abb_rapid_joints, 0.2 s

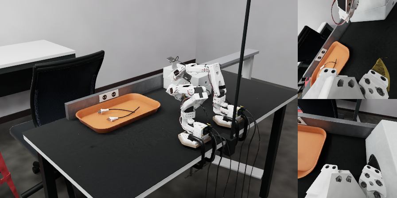R joints 1 23 -11 30 -80, 349 -127 105, 75 -1 -66, 8 -99 9, 61. L joints 24 -48 67 11 -128, 198 14 108, 78 -36 -51, -62 -55 -56, 67. Camera -653 949 636, 67 -62 -40, -68 -73 0
T_ROB_R: MoveAbsJ [1.3,22.7,-10.7,29.5,-80.0], vmax, fine, tool0;
T_ROB_R: g_MoveTo 61.2;
T_ROB_L: MoveAbsJ [23.8,-48.1,67.2,11.4,-128.0], vmax, fine, tool0;
T_ROB_L: g_MoveTo 67.4;

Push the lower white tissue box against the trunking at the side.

T_ROB_R: MoveAbsJ [-0.4,22.6,-10.4,29.3,-80.2], vmax, fine, tool0;
T_ROB_R: g_MoveTo 61.3;
T_ROB_L: g_MoveTo 66.4;
